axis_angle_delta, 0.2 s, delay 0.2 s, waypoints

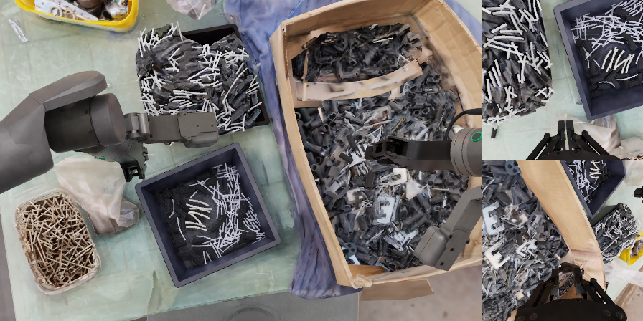R 311 -151 179, 10 57 -82, 14 81 58, 19. L 314 184 89, 2 -11 -99, -98 -19 0, 2. Camera 163 29 1059, 15 1 -99, 4 -100 0

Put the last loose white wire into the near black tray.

right position: 0.0 0.0 0.0; rotation: 0.49 -0.30 0.82 0.6; gripper: 2.0
left position: -3.8 -5.0 -0.2; rotation: -0.30 -0.08 -0.95 6.8; gripper: 0.0
